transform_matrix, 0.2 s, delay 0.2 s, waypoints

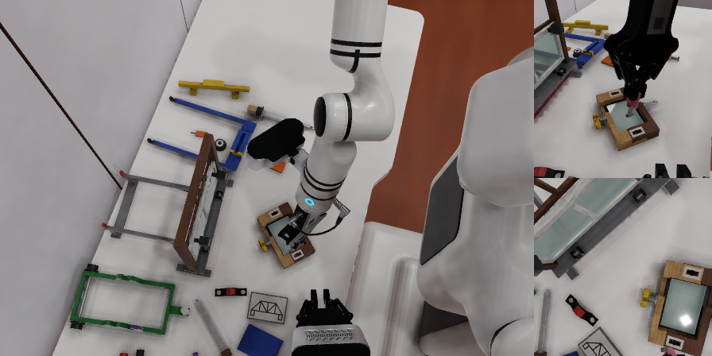R 245 27 91, 8 24 -97, -52 -82 -24, 4. L 180 103 65, 25 -73 -64, -95 -33 0, 14. Camera 227 260 949, 11 -36 -93, -96 -29 0
right matrix: 0.851 -0.520 0.079 0.245 -0.522 -0.820 0.235 0.027 -0.058 -0.241 -0.969 0.091; gripper: 0.004
left matrix: 0.212 -0.945 0.247 0.180 -0.605 -0.326 -0.726 0.103 0.767 0.005 -0.641 0.065; gripper: 0.014

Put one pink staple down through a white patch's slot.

right matrix: 0.719 -0.695 0.014 0.239 -0.695 -0.718 0.024 0.033 -0.006 -0.027 -1.000 0.083; gripper: 0.000
left matrix: 0.214 -0.945 0.247 0.180 -0.606 -0.327 -0.725 0.103 0.766 0.005 -0.642 0.065
